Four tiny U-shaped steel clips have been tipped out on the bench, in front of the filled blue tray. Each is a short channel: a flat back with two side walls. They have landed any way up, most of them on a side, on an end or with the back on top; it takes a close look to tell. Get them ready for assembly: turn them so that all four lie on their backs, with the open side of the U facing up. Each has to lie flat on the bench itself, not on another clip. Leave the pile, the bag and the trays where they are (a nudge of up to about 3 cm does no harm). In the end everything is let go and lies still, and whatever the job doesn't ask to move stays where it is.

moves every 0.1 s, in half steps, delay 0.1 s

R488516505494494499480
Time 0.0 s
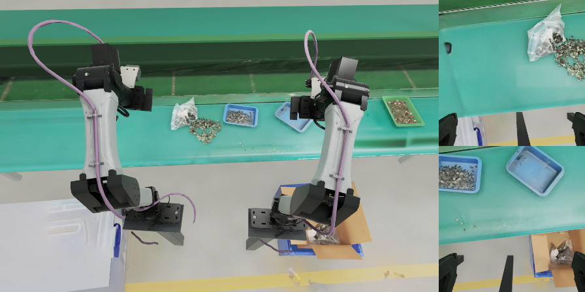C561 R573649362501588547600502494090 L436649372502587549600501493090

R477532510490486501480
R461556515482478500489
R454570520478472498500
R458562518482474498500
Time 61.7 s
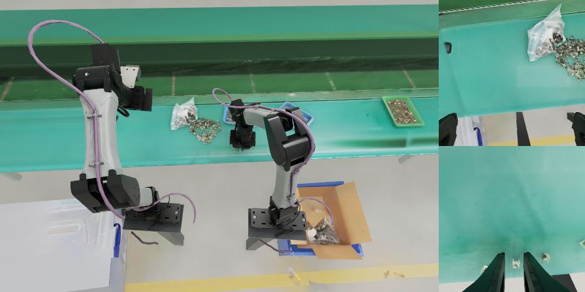C561 R527721367497600498600502491014 L436649372502587549600501493090

hold
hold
R500502496498500500491
R500502496498500500491
hold
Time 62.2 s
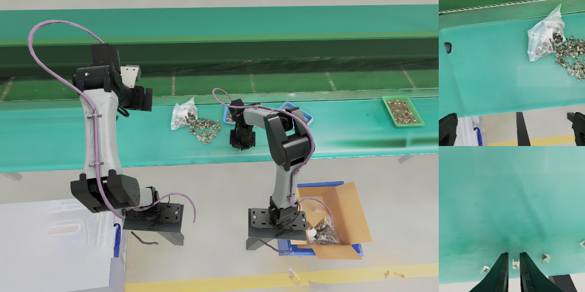C561 R527722367497600499600502491006 L436649372502587549600501493090

hold
R500476498
R500450498
R500442498510500499500
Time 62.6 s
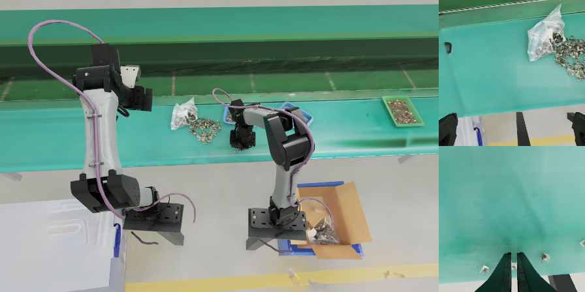C561 R527721367498600497600502491004 L436649372502587549600501493090

R498440502522500498500
R502450500538500497500
R500464500549500496500
R497474506557502495500
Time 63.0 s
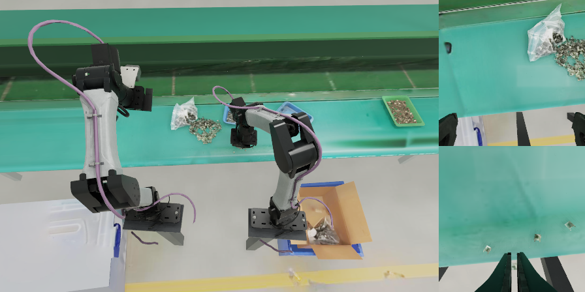C561 R528715365499600506600502493004 L436649372502587549600501493090

R496472522563506495500
R493468534568506498500
R495464540570508500500
R495464540570508500500
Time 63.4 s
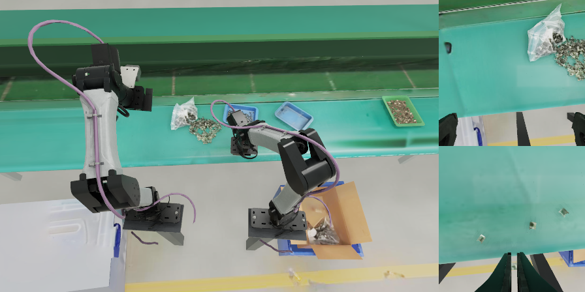C561 R529715362502597525600499495004 L436649372502587549600501493090

R493460539572508502500
R491458539574508502500
R491454539574508504500
R490458541570510506500
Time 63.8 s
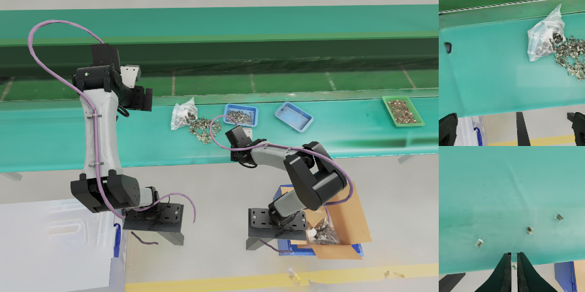C561 R529716361505585553600497496004 L436649372502587549600501493090

R490460541566510508500
R488474545555510513500
R484484545543508514500
R482492541535508515500
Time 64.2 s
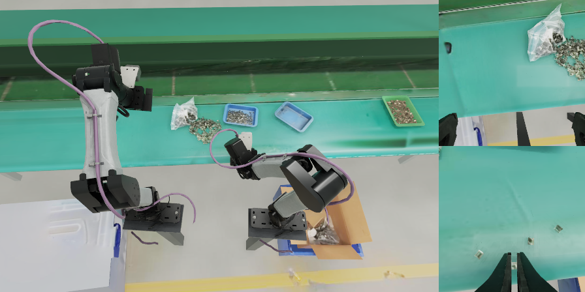C561 R529717363506571570600497495004 L436649372502587549600501493090

R483486537529506515500
R483482529525504514500
R486482525521504512500
R493486515515504507500
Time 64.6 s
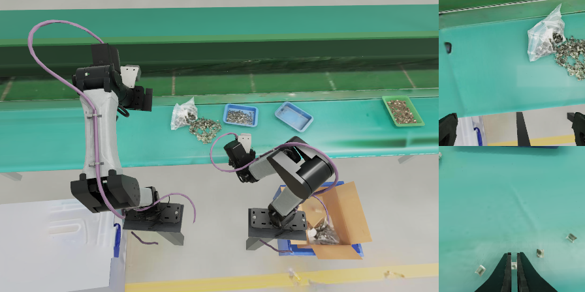C561 R528720366504567575600500494004 L436649372502587549600501493090

R499492508510504503500
R502494504506504501500
R504496502
R502494502
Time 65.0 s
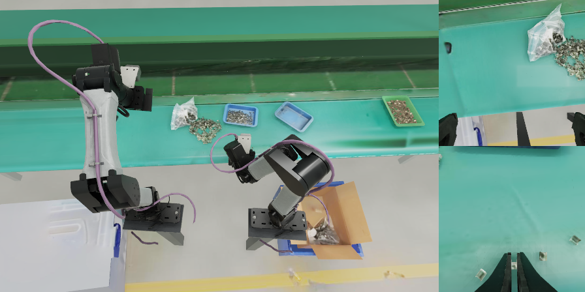C561 R527721366505566575600501493004 L436649372502587549600501493090

R502494502
R502494502
R502494502
R502494502
R502494502
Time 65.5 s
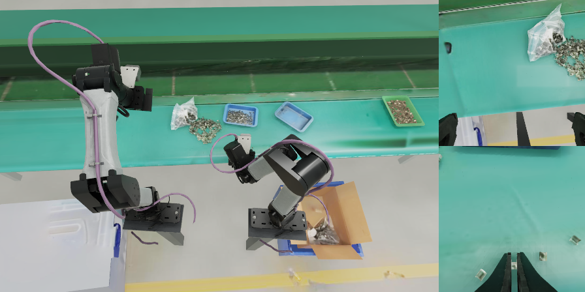C561 R527721366505565576600501493004 L436649372502587549600501493090

R502494502
R502494502
R500494504
R498494504
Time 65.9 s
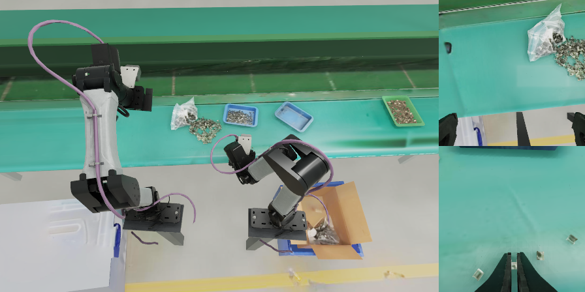C561 R528721366506565576600500492004 L436649372502587549600501493090

R496494504
R496496502
R498496502
R498496502
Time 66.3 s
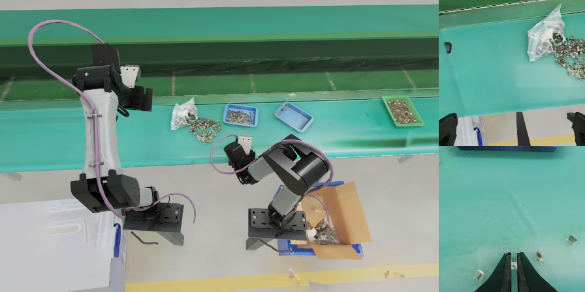C561 R528720366506564577600501492004 L436649372502587549600501493090

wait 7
R500498502500498500510
R500498502500498500510
R500472502500500500507
R498450500
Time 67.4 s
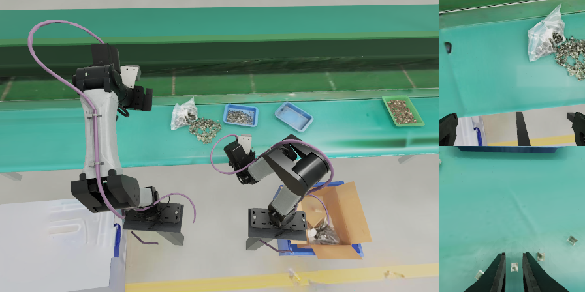C561 R528720366505564577600501492013 L436649372502587549600501493090

R518448500488498501500
R543466496474498498500
R566492484458496494500
R567510474453492492500
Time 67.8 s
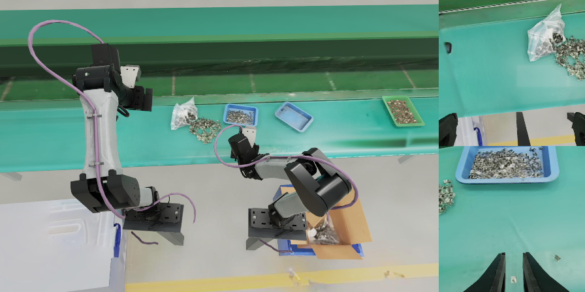C561 R529709369504562578599507490013 L436649372502587549600501493090

R551514470452488494500
R527518470462486495500
R518516474466486497500
R518514477470486497500
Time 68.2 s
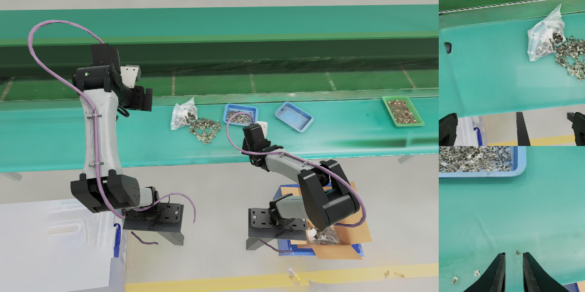C561 R540708368506575566599503488013 L436649372502587549600501493090

R521506484476490500500
R517500489480490500500
R511500489482490500500
R509498491484490501500
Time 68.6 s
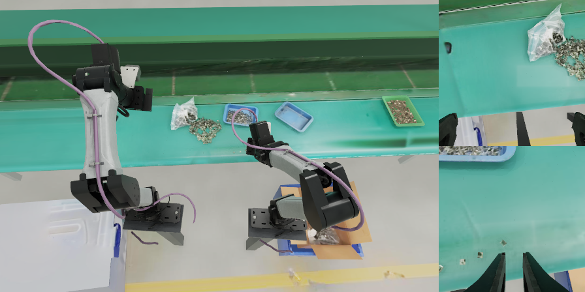C561 R544708366505581558599502489013 L436649372502587549600501493090

R511498491484492501500
R513500491484492501500
R507500493488494501500
R501502494490494501500
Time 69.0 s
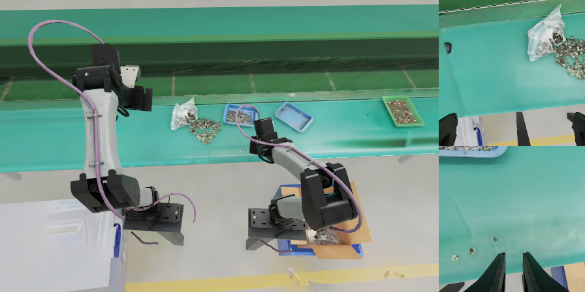C561 R547708366505584554599501490013 L436649372502587549600501493090

R497502494492494501500
R496500496494494501500
R496500498496494502500
R496500500496494502500
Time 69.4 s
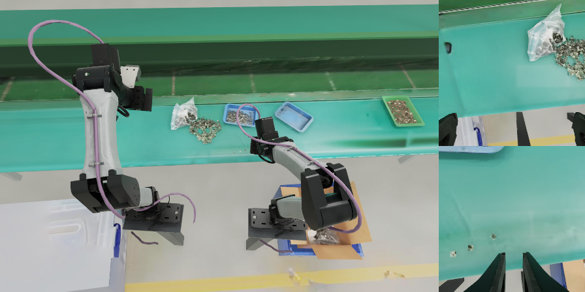C561 R547708365504585552600501491013 L436649372502587549600501493090

hold
hold
hold
R500504496
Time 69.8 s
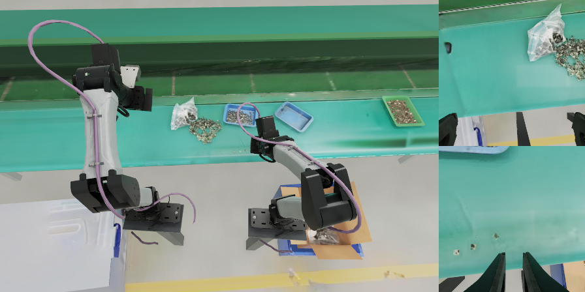C561 R547707365502586552600502493013 L436649372502587549600501493090

R500504498
R502504498
hold
hold
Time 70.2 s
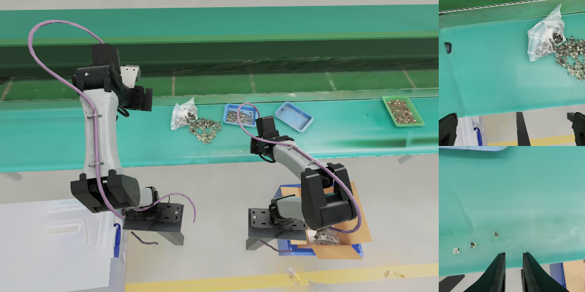C561 R547707365502586551600502493013 L436649372502587549600501493090

hold
hold
hold
hold
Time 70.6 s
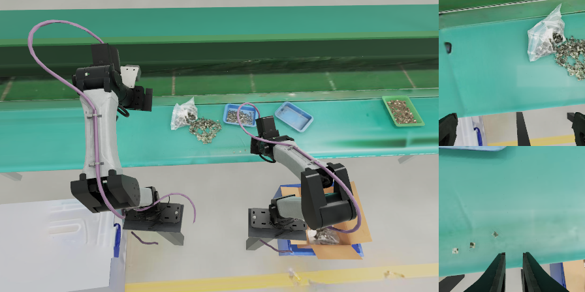C561 R547708365502586551600502493013 L436649372502587549600501493090

hold
hold
hold
hold
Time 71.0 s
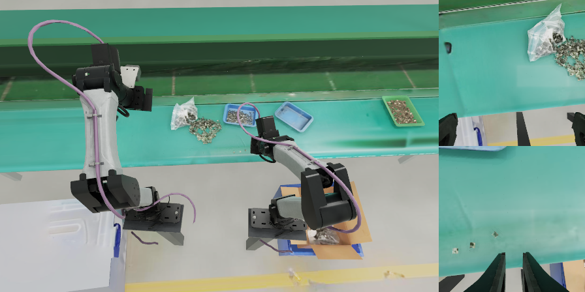C561 R547708365502586551600502493013 L436649372502587549600501493090

hold
hold
hold
hold
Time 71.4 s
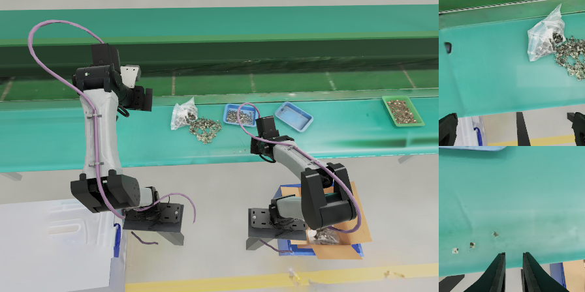C561 R547708365502586551600502493013 L436649372502587549600501493090

done
